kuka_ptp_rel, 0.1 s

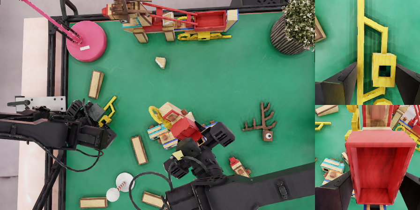R joints 20 120 109 -72 45 64, -26 -19 186, 64 32 -70, 61 -77 21, 52. L joints -11 71 24 -36 -13 -58, 0 285 18, 19 -16 -97, -66 -75 -1, 45. Camera 13 -20 822, 5 13 -99, 0 -99 -13

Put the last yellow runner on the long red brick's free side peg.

R: PTP_REL {A1 0.13, A2 0.05, A3 0.61, A4 -0.92, A5 0.05, A6 -6.22}
R: GRIP(37.4)
L: PTP_REL {A1 0.22, A2 -1.62, A3 2.82, A4 -4.53, A5 0.43, A6 0.19}
L: GRIP(29.0)
